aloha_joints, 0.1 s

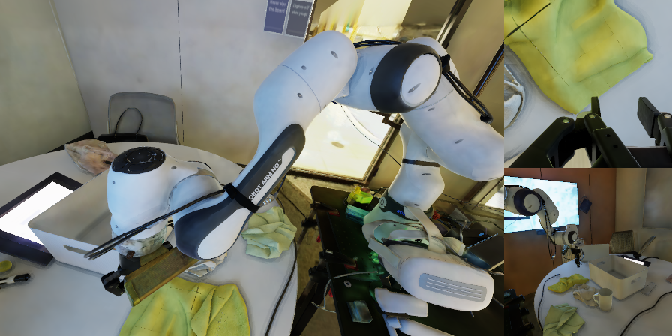R joints 17 55 12 -82 -19 143 69, 672 329 131, 13 3 -99, 52 85 9, 42. Camera 450 553 637, 6 -85 -53, -98 -15 14
[0.290, 0.953, 0.211, -1.438, -0.326, 2.491, 1.207, 0.48]

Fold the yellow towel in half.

[0.315, 1.004, 0.189, -1.360, -0.340, 2.465, 1.215, 0.49]
